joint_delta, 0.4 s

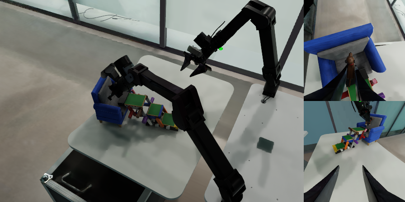R joints -9 112 53 0 -68 -58, 384 -187 127, 31 89 -34, 95 -32 0, 58. L joints -20 142 131 -40 -7 -10, 599 104 158, 61 -10 -78, -12 -99 3, 18. Camera 58 757 1024, 32 -58 -75, -88 -48 0

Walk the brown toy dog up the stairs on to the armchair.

R500500500500500500501 L540505493520628669482
